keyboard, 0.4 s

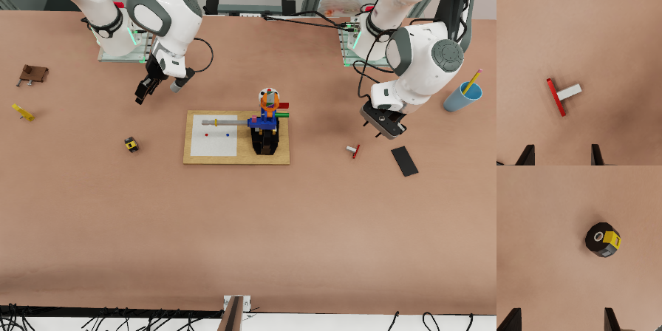R -350 783 510, -59 75 -31, -21 -51 -83, 70. L 416 803 401, -1 100 0, -65 -1 76, 50. Camera 936, 0 95 32, 100 0 0

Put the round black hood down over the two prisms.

R> a18 f23 s27 i8 q11 j8 L> x1
